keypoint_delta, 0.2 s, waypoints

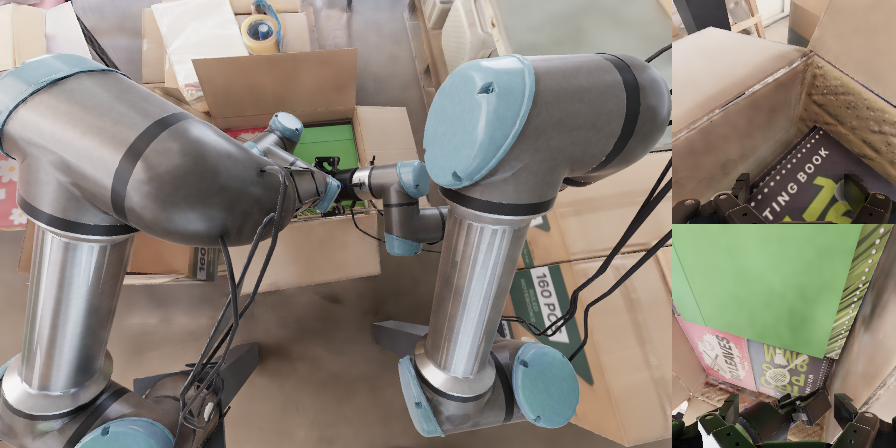R 7 817 299, -70 70 16, 14 34 -93, 88. L -159 926 260, -38 82 -44, -80 -5 59, 88. Camera 1150, 9 97 24, 100 -10 0

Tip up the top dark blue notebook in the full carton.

R500500500 L500498505501499500500499500
